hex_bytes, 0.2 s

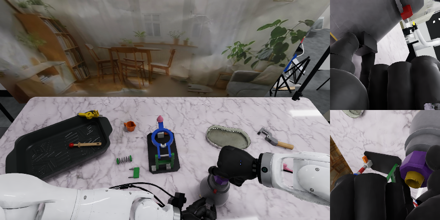R 193 557 243, 1 100 3, 78 1 -63, 40, tips -24 -122 189, -8 -178 199, -24 -135 99, -2 -129 88, 10 -129 84. L 155 677 180, 45 50 74, 86 0 -52, 15, tips -8 143 195, 2 160 183, -23 135 90, -9 132 79, 7 126 76. Camera 705, 0 73 68, 100 -1 0

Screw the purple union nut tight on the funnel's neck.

8048187FC7E28129BCBD9800800800800800800800800800800800800800800800800800800800800800FE1800800800800800800800800800800800800800800800
